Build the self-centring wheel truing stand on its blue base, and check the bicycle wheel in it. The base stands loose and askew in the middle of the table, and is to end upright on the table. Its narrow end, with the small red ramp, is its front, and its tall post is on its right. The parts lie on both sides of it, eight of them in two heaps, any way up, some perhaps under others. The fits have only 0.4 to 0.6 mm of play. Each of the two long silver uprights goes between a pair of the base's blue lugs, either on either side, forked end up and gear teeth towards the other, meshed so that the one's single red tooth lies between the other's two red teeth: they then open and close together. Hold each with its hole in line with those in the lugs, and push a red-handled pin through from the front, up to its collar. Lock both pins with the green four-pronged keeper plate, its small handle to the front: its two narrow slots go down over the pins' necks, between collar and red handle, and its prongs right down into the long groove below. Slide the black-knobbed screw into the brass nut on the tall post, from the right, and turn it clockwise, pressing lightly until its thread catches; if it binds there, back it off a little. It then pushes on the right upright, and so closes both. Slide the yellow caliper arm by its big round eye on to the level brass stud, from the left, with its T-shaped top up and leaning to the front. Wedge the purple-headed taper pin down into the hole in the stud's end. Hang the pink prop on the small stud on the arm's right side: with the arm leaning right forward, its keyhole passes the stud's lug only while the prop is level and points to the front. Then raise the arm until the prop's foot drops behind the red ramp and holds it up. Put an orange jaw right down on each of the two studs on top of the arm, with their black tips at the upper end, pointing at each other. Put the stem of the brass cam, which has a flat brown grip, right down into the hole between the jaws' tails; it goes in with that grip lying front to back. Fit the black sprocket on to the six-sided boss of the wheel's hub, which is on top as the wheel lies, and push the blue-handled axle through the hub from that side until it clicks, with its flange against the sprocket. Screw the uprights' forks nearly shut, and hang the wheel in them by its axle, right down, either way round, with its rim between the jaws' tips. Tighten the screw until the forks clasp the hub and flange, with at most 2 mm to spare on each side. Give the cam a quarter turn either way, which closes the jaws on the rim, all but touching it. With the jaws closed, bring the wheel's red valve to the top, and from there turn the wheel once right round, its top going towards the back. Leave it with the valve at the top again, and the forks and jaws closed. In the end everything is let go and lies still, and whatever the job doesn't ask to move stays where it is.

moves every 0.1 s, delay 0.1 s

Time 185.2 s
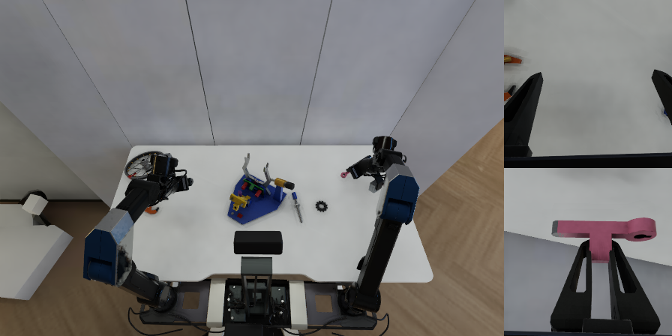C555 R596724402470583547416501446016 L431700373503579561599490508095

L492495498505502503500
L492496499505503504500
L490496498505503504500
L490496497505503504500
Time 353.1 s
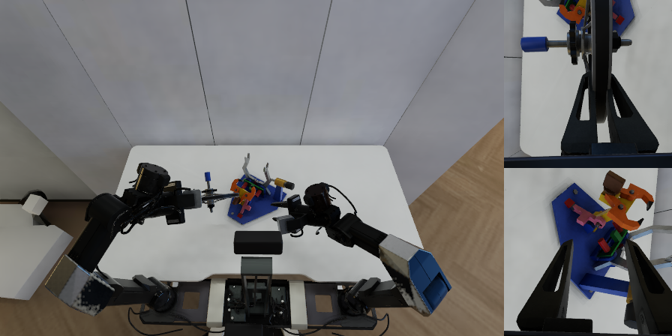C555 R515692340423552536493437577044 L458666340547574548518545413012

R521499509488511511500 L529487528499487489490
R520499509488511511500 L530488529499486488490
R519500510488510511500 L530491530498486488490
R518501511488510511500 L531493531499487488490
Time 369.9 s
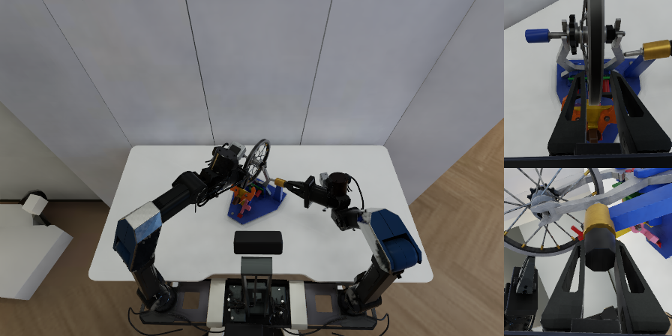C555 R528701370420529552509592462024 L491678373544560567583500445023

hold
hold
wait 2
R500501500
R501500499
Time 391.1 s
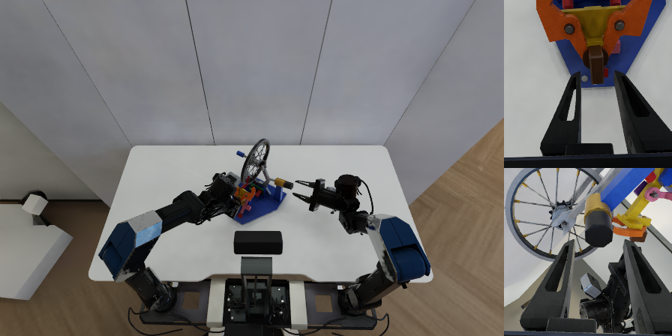C555 R534699366420529552480569430041 L480705357533580551582503443030

L502509506498497499500
L501506504
L501505505499497500500
L501505505498497499500
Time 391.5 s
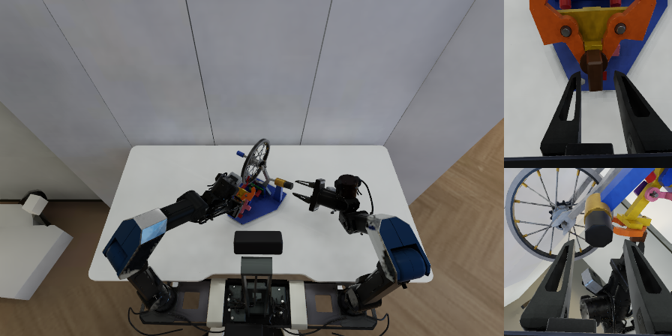C555 R534699366420529552480569430041 L481708358532581550583501445030

L502506506498497499500
L501505507499497499500
L501503506
L500501504
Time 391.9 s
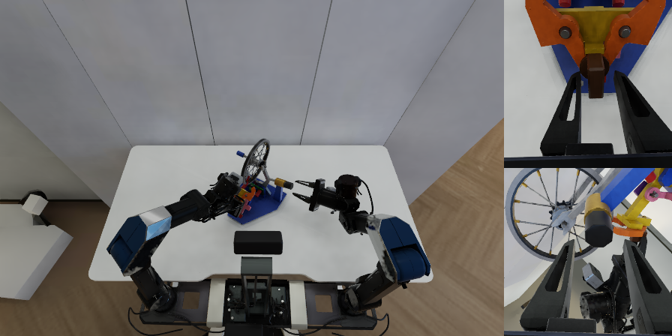C555 R534699366420529552480569430041 L482711359531581549585499447030

L499500503
L499499503500498500469
L499499503500498500469
L499499502500499500481
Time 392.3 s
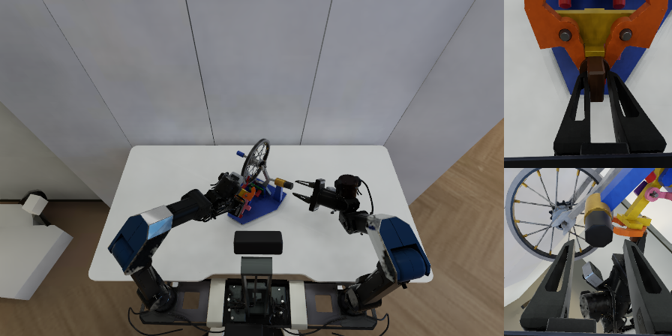C555 R534699366420529552480569430041 L482711360531582549585499448012

L499499501500500499488
L499499501500500499488
L500499501500500500488
L500499501508518511490
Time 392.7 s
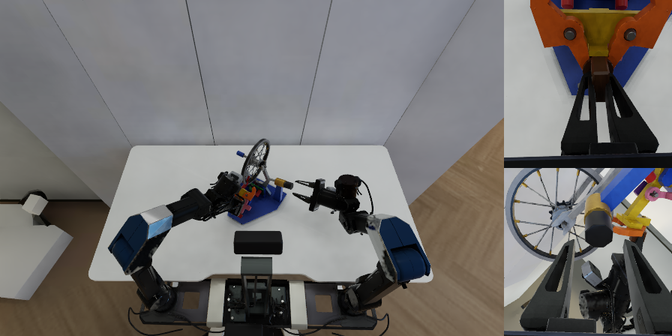C555 R534699366420529552480569430041 L482711360531582549585499448012

L500500500515537523490
L501499500517543526490
L501499500517543526490
L501499500516543526490
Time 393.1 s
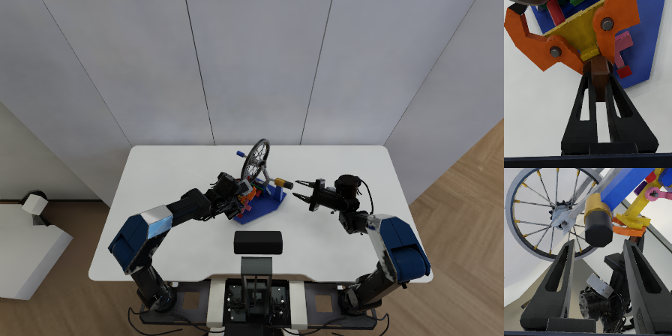C555 R534699366420529552480569430041 L482710360531581550536538415012

L501500499516544526490
L501501499516544527490
L501500499516543526490
L501500498509525515490
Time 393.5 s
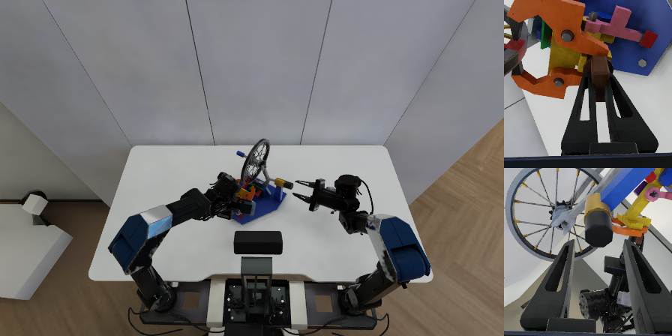C555 R534699366420529552480569430041 L482710361531581550471558424012

L500501498502507504490
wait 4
L500500499
L500500500
L500500500500500500514
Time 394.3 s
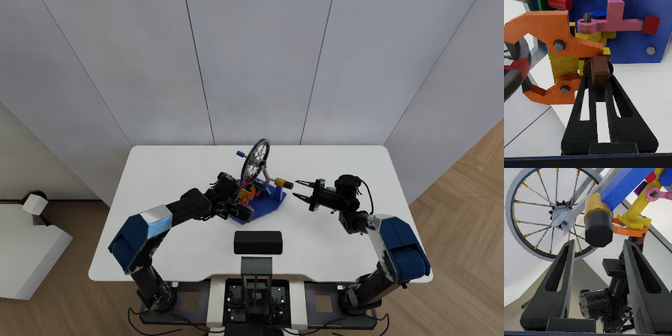C555 R534699366420529552480569430041 L482710361531581550456559432012

L500501500500499500514
L500500500500499500512
hold
hold
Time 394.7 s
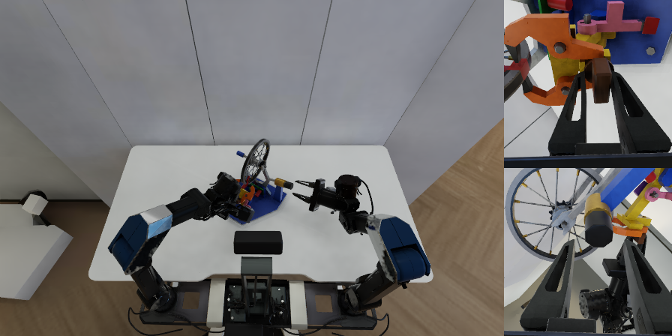C555 R534699366420529552480569430041 L482710360531581550457559432023

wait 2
L498494497
L497488494
L495482491
L494477489
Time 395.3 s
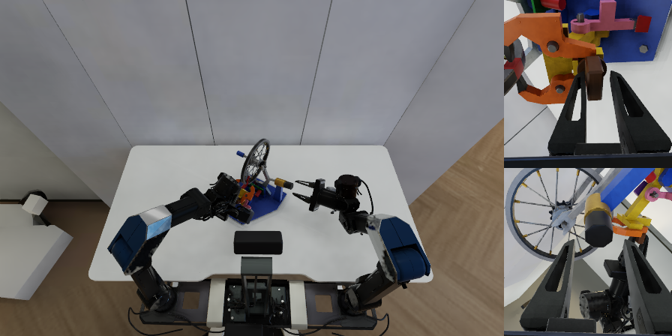C555 R534699366420529552480569430041 L481709358530582548456557431023

L496483493
L499491498
L500497500
hold
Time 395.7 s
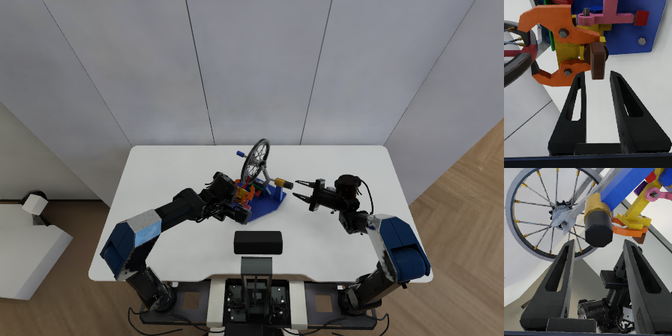C555 R534699366420529552480569430041 L480704356531581550457558431023

hold
R500497498506498496460 L497493496
R500494496513496492460 L495486492
R499491495516496490473 L494481490
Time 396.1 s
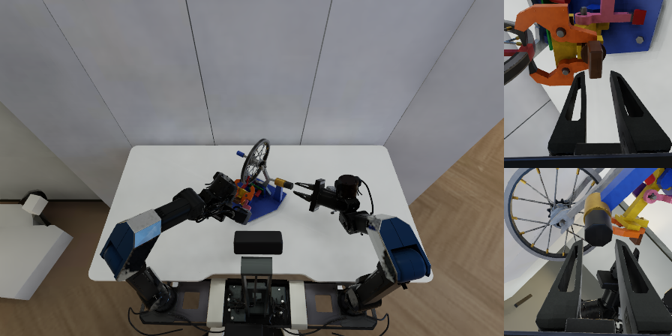C555 R534698365420529552486576436008 L479703355529582548456557430023

R498490496516496491493 L494478489
R496490496516495491500 L494478489
R495490498516495491500 L494479489
R493490499516495491500 L496486494
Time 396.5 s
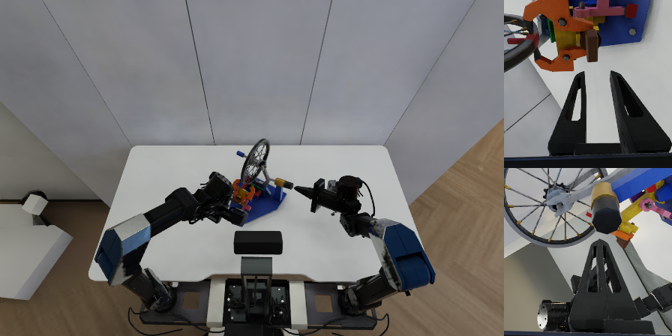C555 R533695364421529554501589455000 L476696351530582549456557431023

R492490499516495491500 L499493498
R491490499516495491500 L500498500
R490490500516495491500
R489490501516495491500
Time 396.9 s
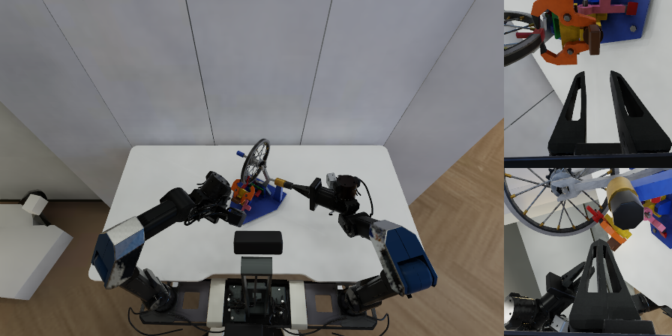C555 R530692364421527555517596477000 L476694350531581550456558431023

R488491502516496491500
R487491502516496491500
R486491502516495491500
R485492503516494491500
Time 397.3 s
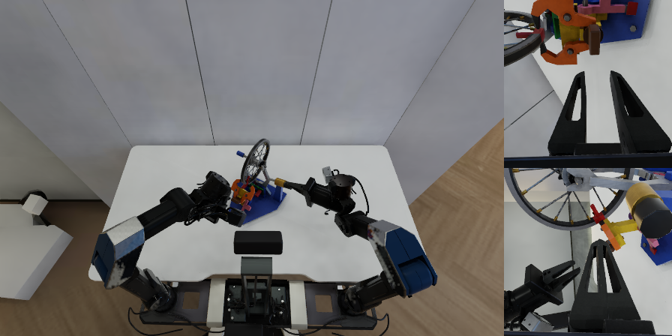C555 R526689364422525557531595500000 L476694350530581550456558431023

R484493504516495491500
R484495505515495491500
R483495504516495491500
R483496505516495491500
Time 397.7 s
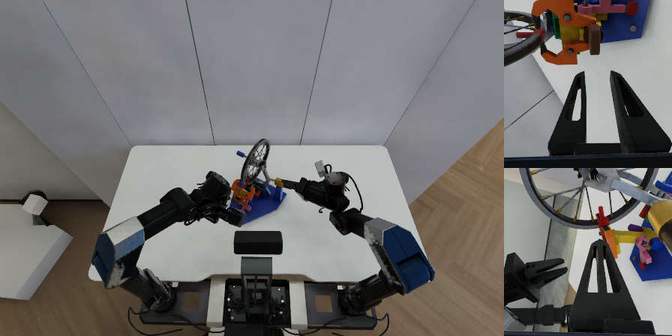C555 R521686366421523557543587523000 L476694350531581550456558431023

R483497505515495491500
R483497505515495491500
R482497505516495490500
R482499505516495490500
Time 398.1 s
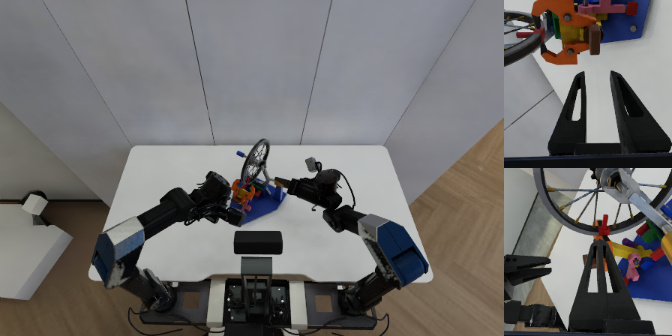C555 R515685368421522557552572545000 L476694350531581550456558431023

R482500505515495491500
R482502505515495491500
R482502505516495491500
R482503505516495491500
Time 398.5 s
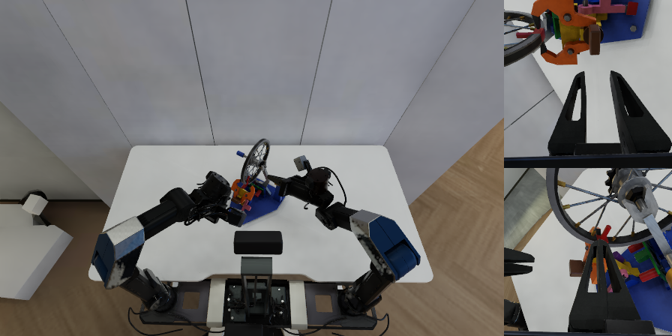C555 R509685369420520556558552563000 L476694350531581550456558431023

R483505505515495491500
R483507505515495491500
R484508505515496491500
R485509504514496491500
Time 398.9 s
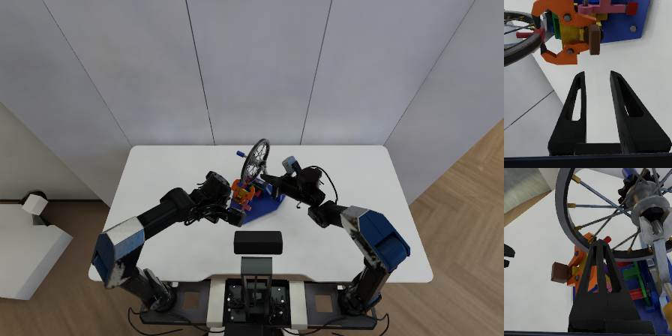C555 R503687371419519556559528576000 L476694350531581550456558431023

R487508503512496493500
R489507503510497495500
R492506503508498495500
R493507502506498495500
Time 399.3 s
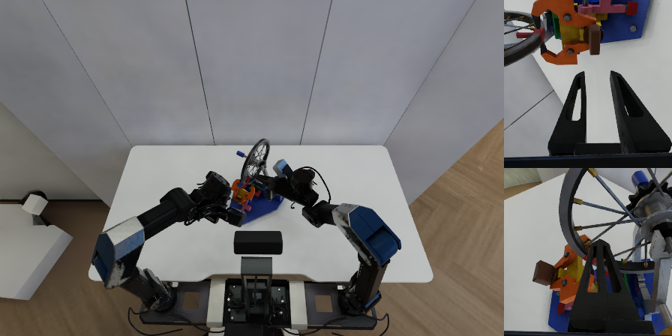C555 R499689372418518555557511581000 L476694350531581550456558431023

R493506501506498496500
R493507501507498496500
R494507501506498497500
R496505501502499498500
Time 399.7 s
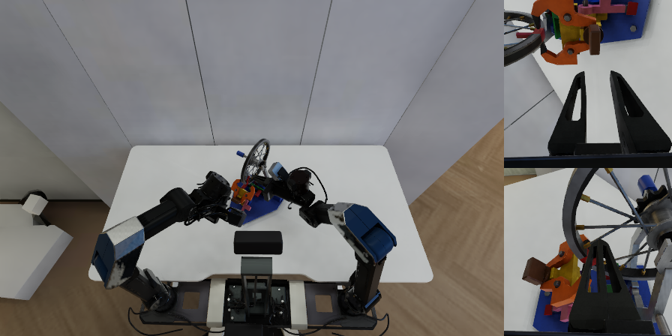C555 R497690372418517555556501583000 L476694350531581550456558431023

R498504501
R499502500
hold
hold
